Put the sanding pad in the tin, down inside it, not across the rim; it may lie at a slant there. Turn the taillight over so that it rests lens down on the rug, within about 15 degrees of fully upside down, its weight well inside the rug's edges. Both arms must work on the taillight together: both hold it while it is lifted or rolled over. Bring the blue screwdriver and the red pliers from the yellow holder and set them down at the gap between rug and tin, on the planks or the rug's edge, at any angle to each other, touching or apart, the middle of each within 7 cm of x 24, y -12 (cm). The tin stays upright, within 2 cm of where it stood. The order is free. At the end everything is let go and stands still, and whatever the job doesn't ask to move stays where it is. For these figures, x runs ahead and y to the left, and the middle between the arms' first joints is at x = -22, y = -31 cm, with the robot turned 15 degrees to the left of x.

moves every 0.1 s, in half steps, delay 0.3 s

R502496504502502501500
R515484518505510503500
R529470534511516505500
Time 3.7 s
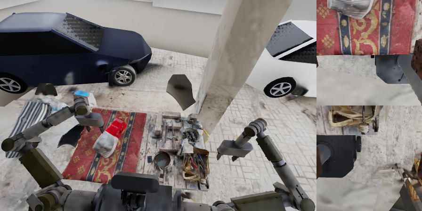C548 R609718338500600499600500491084 L403718382500600502600500490084

R544454548516522508500
R561440558519530511500
R579428562522536513500
R596416561526540516500
R616408556526544518500
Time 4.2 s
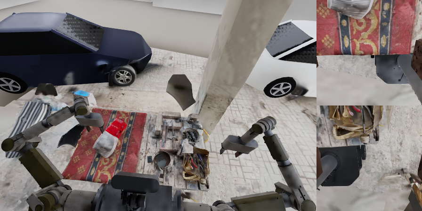C548 R615712346496600507598506480084 L403718382500600502600500490084

R634404546529548522500
R649402532530550523500
R663406512531552526500
R675416494531554530500
R681432476529552534500
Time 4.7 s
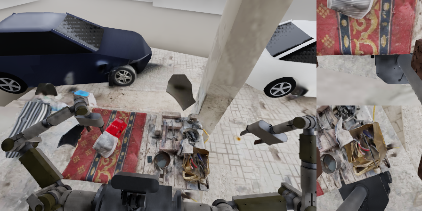C548 R648687361488592536578531446084 L403718382500600502600500490084

R682448458528552535500
R678470442524550538500
R668494431523546540500
R655516426522544541500
R641536422521540543500
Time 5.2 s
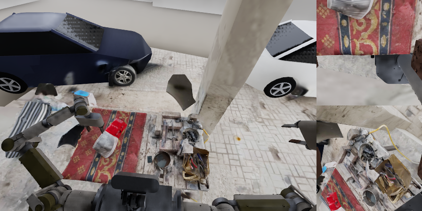C548 R690672356487578561540561431084 L403718382500600502600500490084

R621552424518536544500
R601566430515532542500
R581576439513528541500
R562580449510522537500
R547576458510518534500
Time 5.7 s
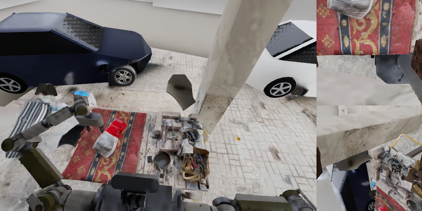C548 R730682336487560579485578439084 L403718382500600502600500490084

R531568468508516529500
R521558477507512523500
R512546484505506519500
R505528491502504513500
R501508498
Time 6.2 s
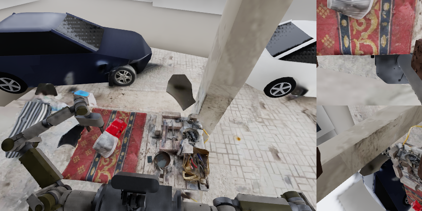C548 R741700326485550585455574449084 L403718382500600502600500490084

hold
hold
hold
hold
hold
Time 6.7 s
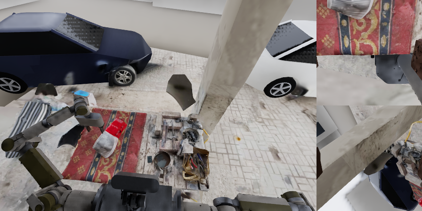C548 R742704325484549586451572450084 L403718382500600502600500490084

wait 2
R501498498515498507500
R501498498528498512500
R499494502534500514500
R499494506535500512500
R500498504519500507500
hold
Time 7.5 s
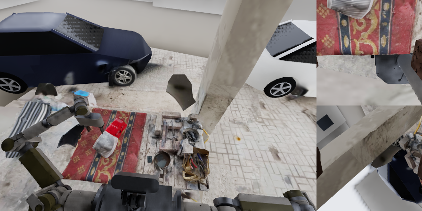C548 R742703324481533592446575462084 L403718382500600502600500490084

hold
hold
hold
R500498500513500506500
R501496498529500510500
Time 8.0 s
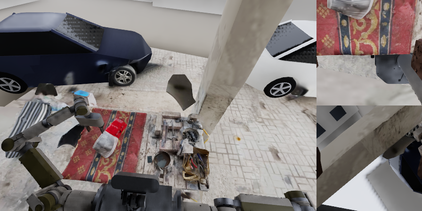C548 R742704325480525595443576468084 L403718382500600502600500490084

R501502498532502513500
R501500498532502513500
R500496500532502513500
R500500500532502513500
R500498500532506513500
R500498500532508513500
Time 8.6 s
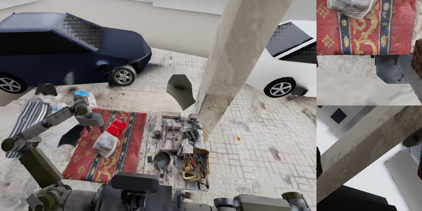C548 R742702325481499598436576488084 L403718382500600502600500490084

R500490500518504509500
hold
hold
hold
hold
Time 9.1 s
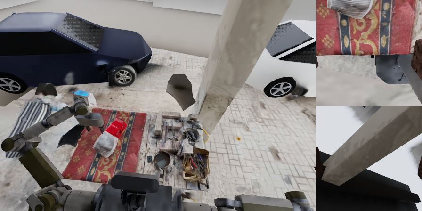C548 R742702325486475596430571508084 L403718382500600502600500490084

R502502501
R509506505499502502500
R518512509499506506500
R527518514499510509500
R534526518498514511500
R540532522496516514500
R545540525496518519500
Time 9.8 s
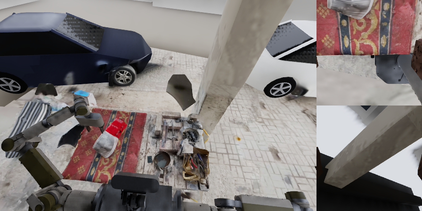C548 R745704326490475596428569510084 L403718382500600502600500490084

R549546527495518520500
R550554530494520522500
R549564535494522522500
R544572539493520526500
R541578541492520528500
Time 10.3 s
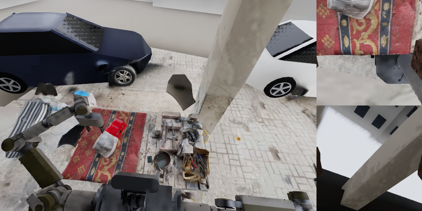C548 R759716333512480597420556521084 L403718382500600502600500490084

R534584544490520529500
R526588546487520529500
R517590550487518529500
R506590553487516529500
R493592554485516528500
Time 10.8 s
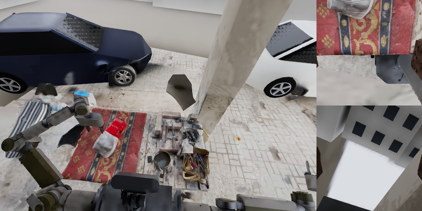C548 R770740343535497594413537534084 L403718382500600502600500490084

R480592556482514529500
R470586557482512529500
R460576558482510526500
R450570556481508524500
R443562555480506521500
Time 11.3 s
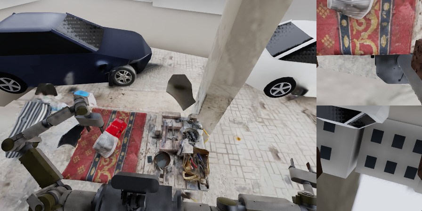C548 R768766357546524586411519542084 L403718382500600502600500490084

R437552553480504521500
R432542550480504518500
R431532545480504514500
R429522539480502514500
R431512533481502512500
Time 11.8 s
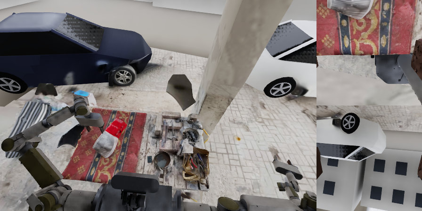C548 R752784369544550575411510545084 L403718382500600502600500490084

R436502529483500508500
R439498524482500506500
R444492520484500504500
R448486516485500502500
R453482511486502501500
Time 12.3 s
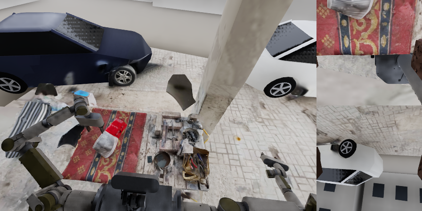C548 R736789376540566564411510545084 L403718382500600502600500490084

R460480508488500500500
R465480507488500500500
R472480504491500499500
R476480504494500499500
R484486500494502499500
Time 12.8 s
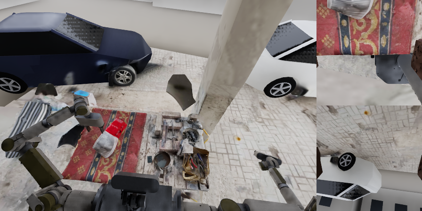C548 R723786378539575553411515543084 L403718382500600502600500490084

R490488501
R495492501498500499500
hold
hold
hold
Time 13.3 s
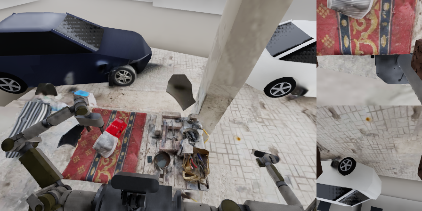C548 R718782378540578549411518543084 L403718382500600502600500490084

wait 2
R492504505499500502500
R467512513498502508500
R431520526493502515500
R394526536489500522500
R357526542485500528500
R331524540481498531500
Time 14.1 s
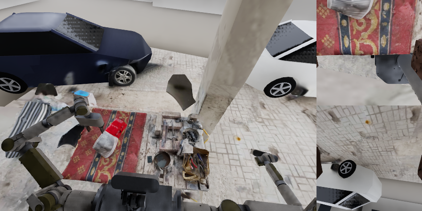C548 R714784379538580546411516543084 L403718382500600502600500490084

R307516533477494530500
R290504518471490532500
R284488502468486530500
R288474484465482523500
R299462465464478518500
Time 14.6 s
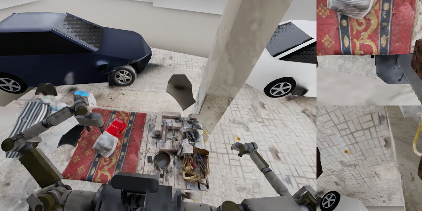C548 R672790386514595530409500541084 L403718382500600502600500490084

R320450449464476513500
R345444439464474509500
R373442435467474504500
R402444438472476500500
R429450448478478498500
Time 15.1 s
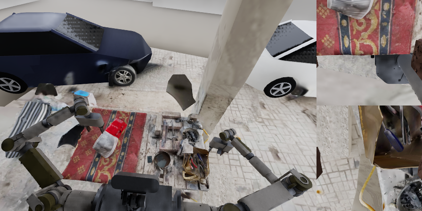C548 R617781374493599492403495524084 L403718382500600502600500490084

R454462460483484497500
R474478477492490498500
R490492494
hold
hold
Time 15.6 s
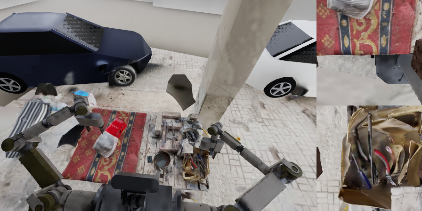C548 R600770362498596473400500508084 L403718382500600502600500490084

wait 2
R496502502500498500500
R484510514502490501500
R468522530503476502500
R450534544503466502500
R430544554504456505500
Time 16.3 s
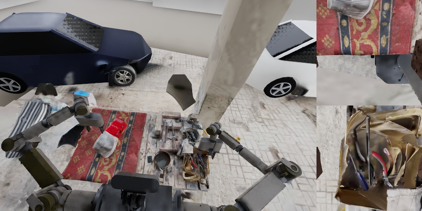C548 R599770362498596473400500506084 L403718382500600502600500490084

R412552557506448506500
R393558557508442507500
R375564555508434510500
R356568548508430510500
R343568538508430510500
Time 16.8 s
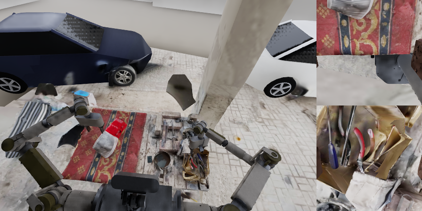C548 R583780375504598478406496467084 L403718382500600502600500490084

R332566527507428511500
R327562515507428511500
R328554501508432510500
R333546490508436510500
R343538482507442511500
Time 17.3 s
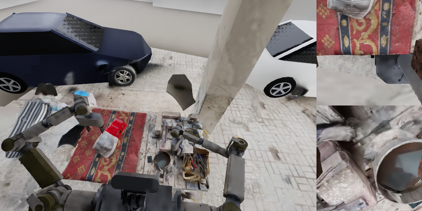C548 R540798387504599491452494413084 L403718382500600502600500490084

R362530477505450510500
R387522478505460508500
R415514481504472505500
R452508487503484502500
R481502493502494501500
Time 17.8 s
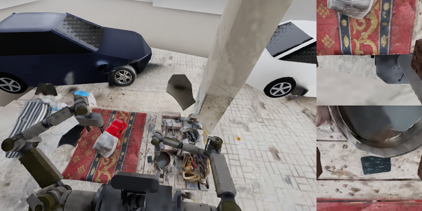C548 R505807385499600498497498400084 L403718382500600502600500490084

R495500497
hold
hold
hold
R492534505
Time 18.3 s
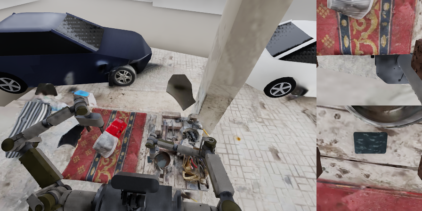C548 R496808383497600499507500400084 L403718382500600502600500490084

R476610509499498502500
R470668496
R480644479
R491568480
R495516492
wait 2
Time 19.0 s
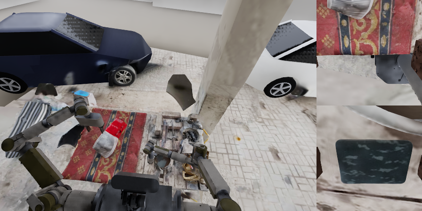C548 R492837382496600499508499400084 L403718382500600502600500490084

hold
R500500500501498498495
R500500500501498498495
R498498499500500500490
R501500498500500500490
R502500501500500500490
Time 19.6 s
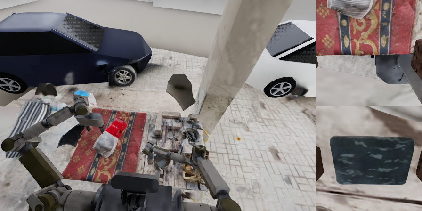C548 R491836383497600500509500400081 L403718382500600502600500490084

R500500500500500500490
R500500500500500500490
R500500500500500500490
R500500500500500500490
R500500500500500500490
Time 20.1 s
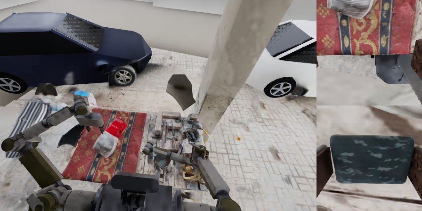C548 R491836383497600500509500400064 L403718382500600502600500490084

R500500500500500500495
R500500500500500500495
R500500500500500500495
R500500500500500500505
hold
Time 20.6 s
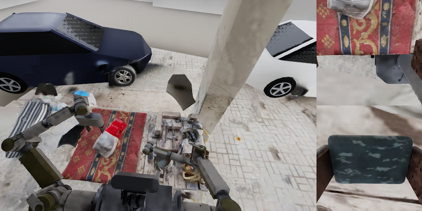C548 R491836383497600500509500400061 L403718382500600502600500490084

hold
R502486501
R502450501499502502500
R505406499500502504500
R514372492
R524356480
R534356467
R543372460503498499500
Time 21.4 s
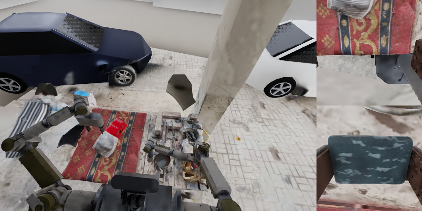C548 R492823381495600498508499400061 L403718382500600502600500490084

R542402462502498497500
R527440474
R511476493
R503496499
hold
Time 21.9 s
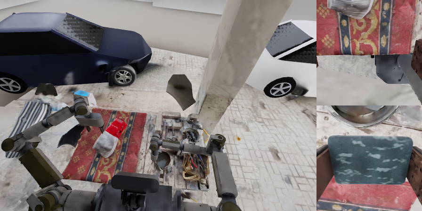C548 R501791371496600499508499400061 L403718382500600502600500490084

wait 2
R505522510
R522580530501502503500
R548650541
R577696531
R587694506498500496500
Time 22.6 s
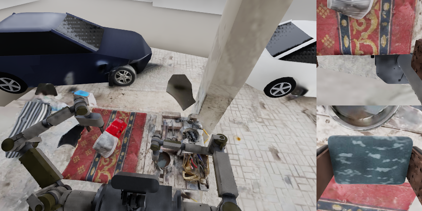C548 R502794373496600500509500400061 L403718382500600502600500490084

R567636489
R528558489
R505512496
hold
hold
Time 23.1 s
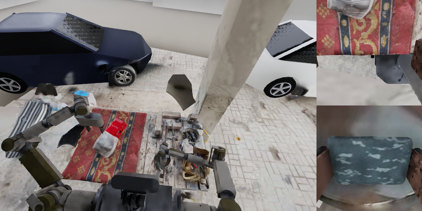C548 R519833378496600499508500400061 L403718382500600502600500490084

hold
R500500500500500500514
R500500500500500500514
R500500500500500500506
hold
hold
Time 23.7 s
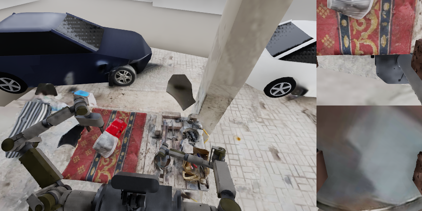C548 R519834377496600499508500400072 L403718382500600502600500490084

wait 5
R507482500
R524440498
R543394495
R557372488
R555380479
R540420484
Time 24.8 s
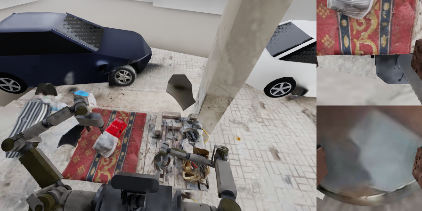C548 R522825377496600499508499400075 L403718382500600502600500490084

R519466495
R504492500
hold
hold
hold
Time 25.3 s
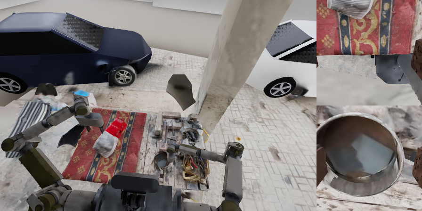C548 R531805373496600500508500400075 L403718382500600502600500490084

R500502500498536499492
R500500500497574498492
R500500500497584501483
R500500500497582501483
R500500500496582500483
R500500500497582501483
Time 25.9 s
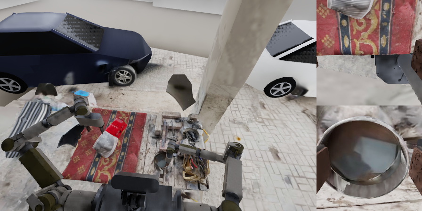C548 R531805373497600500472499404064 L403718382500600502600500490084

R500500500497582501486
R500500500496584500492
R500500500498546499500
R500500500500508500500
hold
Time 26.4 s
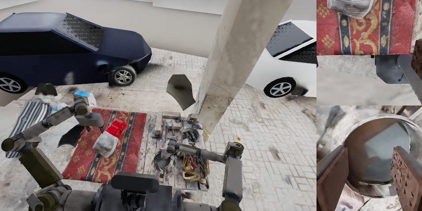C548 R531805373496600499411496454036 L403718382500600502600500490084

hold
R516502508499500497500
R561508527499500495500
R618514548496500491500
R670518559493500489500
R703514558491502488500
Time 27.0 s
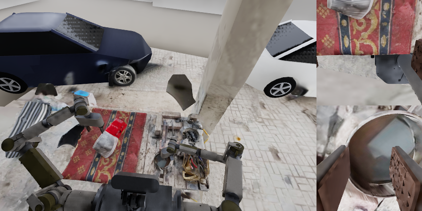C548 R535806375498600498407497464034 L403718382500600502600500490084

R720508547490504489500
R717500531491502492500
R695496513491502495500
R653494502493504496500
R593494498
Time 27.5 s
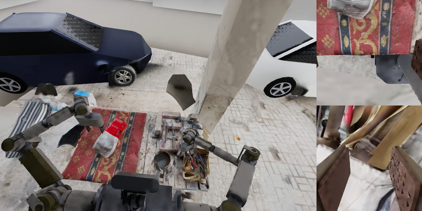C548 R587809388508599491408504462034 L403718382500600502600500490084

R536498498
R507500500
hold
hold
hold
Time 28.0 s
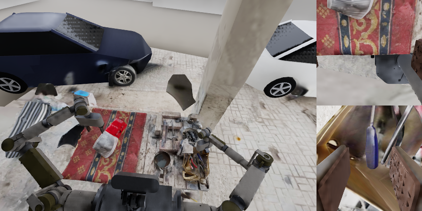C548 R609808388510599488407504464034 L403718382500600502600500490084

R504536498
R509602489
R510618480
R504564481
R501514494
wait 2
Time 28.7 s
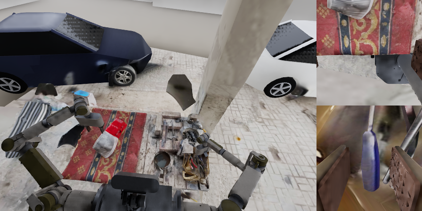C548 R610824385509599487407504464034 L403718382500600502600500490084

hold
R501522498
R507560497499498502500
R507568492
R502536492
R499508497
hold
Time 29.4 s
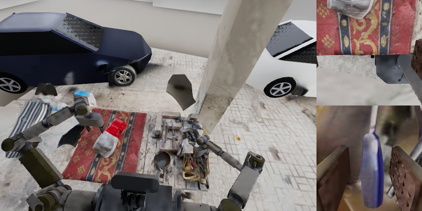C548 R611834385509599487407503463034 L403718382500600502600500490084

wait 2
R500500500500498500493
R500500500500498500493
R500500500500500500486
R500500500500500500486
R500500500500500500487
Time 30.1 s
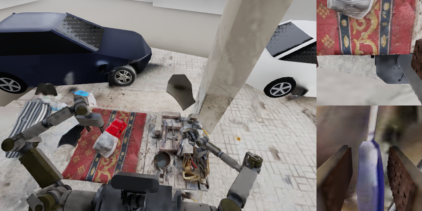C548 R611835384509599487407503463028 L403718382500600502600500490084

R500500500500500500493
R502500501500500500493
R500500500500500500493
hold
hold
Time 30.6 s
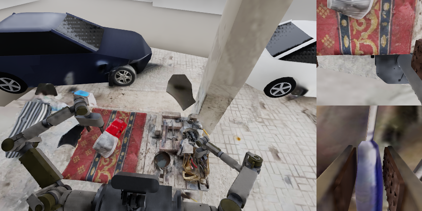C548 R611835384509599487407503463022 L403718382500600502600500490084

hold
R495484497
R475442487501504498490
R457392474499508497490
R454364460500508496490
R461360453502506492490
R475382449502504492490
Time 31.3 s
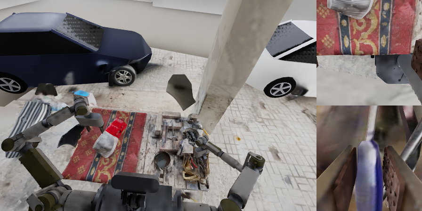C548 R606823381510599486406504466022 L403718382500600502600500490084

R486424466
R497470489
R501494498
hold
hold
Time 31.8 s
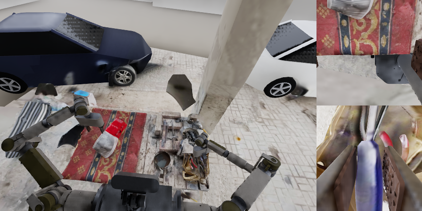C548 R599800371513598487405509469022 L403718382500600502600500490084

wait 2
R491502506501502498490
R467504524503508502490
R431510545504514505490
R397512562505518508490
R361512575507522511490
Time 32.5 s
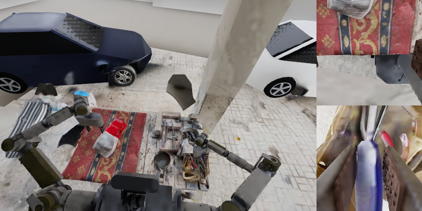C548 R598800372513598487405509471022 L403718382500600502600500490084

R334510577507528511490
R308506573504530512490
R287502565503532514490
R277496552502532515490
R274492534501532517490
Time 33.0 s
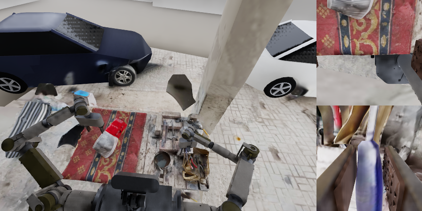C548 R561803392501600491400501497022 L403718382500600502600500490084

R280486516501532514490
R294484501497528512490
R315482488497524512490
R347482482497520510490
R388486481498514508490
